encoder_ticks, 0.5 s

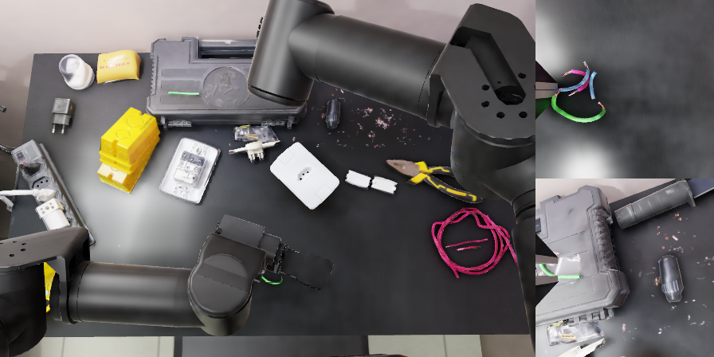R joints -86 -4 106 -59 124 -56 -22, 561 -15 118, 24 9 -97, -94 27 -20, 12. L joints 140 153 84 -116 -43 74 -75, 244 30 14, 0 -1 -100, -94 34 0, 1. Camera 150 6 862, 28 0 -96, -1 -100 0
1070,2007,3256,1376,3464,1407,1792,12,3642,3790,2999,731,1555,2888,1189,1

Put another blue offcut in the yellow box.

1070,2007,3256,1376,3464,1407,1792,12,3546,3753,2947,602,1503,2975,1070,0
